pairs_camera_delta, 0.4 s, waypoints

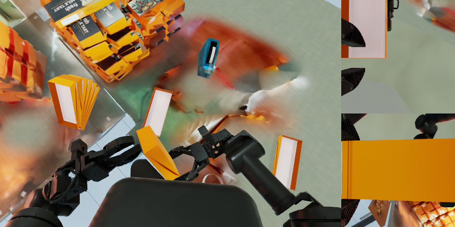R -4 221 743, -88 47 -3, -36 -62 70, 90. L -110 95 579, 88 -48 3, -32 -63 -71, 37. Camera 973, 0 -24 -97

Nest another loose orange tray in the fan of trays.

R: position x=+0 y=+0 z=+0 rotation rx=+0.0 ry=+0.1 rz=+0.0 grip=-16 | L: position x=+19 y=-10 z=+0 rotation rx=+0.2 ry=+0.0 rz=+0.1 grip=+1
